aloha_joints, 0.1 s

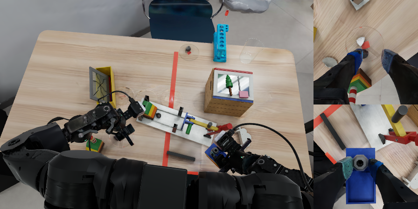R joints -3 79 -57 117 42 -4 -12, 161 -152 116, 36 44 -82, 77 -64 -1, 22. L joints -22 -55 57 108 -47 -1 64, 206 164 92, 12 -12 -99, -74 -67 -1, 28. Camera -6 22 863, 38 5 -92, 13 -99 0
[-0.390, -0.966, 0.998, 1.878, -0.822, -0.025, 1.120, 0.30, -0.061, 1.385, -0.994, 2.043, 0.740, -0.071, -0.216, 0.24]

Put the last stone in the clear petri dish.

[-0.471, -0.886, 1.022, 1.871, -0.798, -0.093, 1.206, 0.29, -0.061, 1.385, -0.994, 2.043, 0.740, -0.071, -0.216, 0.00]
